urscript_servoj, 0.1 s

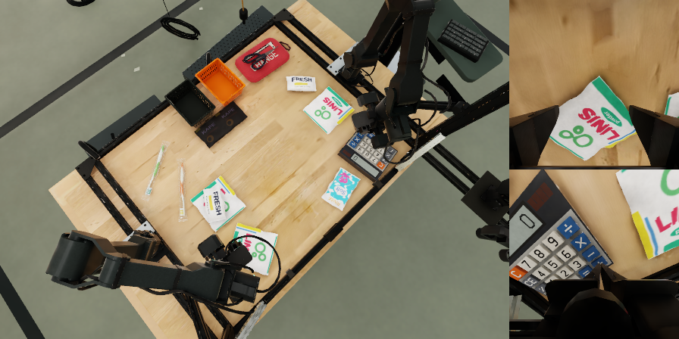R joints 56 88 45 -48 -1 86, -192 -335 38, 1 -2 -100, 87 -50 2, 0. L joints -57 88 49 -46 -6 -50, -207 308 61, -1 -14 -99, 99 -12 1, 77. Camera -198 199 888, 18 -17 -97, -67 -74 0
servoj([0.9794, 1.5321, 0.7932, -0.8387, -0.0123, 1.4972]) # right
rq_move(255) # right
servoj([-0.9933, 1.5360, 0.8514, -0.8096, -0.1029, -0.8809]) # left
rq_move(9) # left

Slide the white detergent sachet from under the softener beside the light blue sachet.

servoj([0.9775, 1.5446, 0.8086, -0.8418, -0.0119, 1.4925]) # right
rq_move(6) # left
